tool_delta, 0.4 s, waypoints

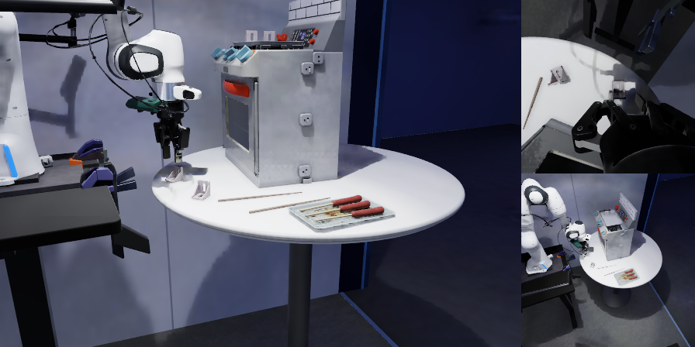R -254 298 1135, -2 100 -1, -72 -1 69, 54. Camera 367, 0 29 96, 100 0 0

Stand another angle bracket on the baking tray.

R494494504502497499501
